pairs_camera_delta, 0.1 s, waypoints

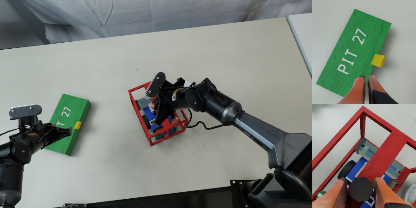R 5 -3 751, -47 8 88, 48 -81 34, 23. L -317 73 714, -4 -17 98, 99 -13 1, 0. Camera 867, -4 -39 -92

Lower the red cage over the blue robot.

R: position x=+0 y=+5 z=+11 rotation rx=-0.2 ry=+0.8 rz=-0.8 grip=-23 | L: position x=+0 y=+0 z=+0 rotation rx=+0.0 ry=+0.1 rz=+0.3
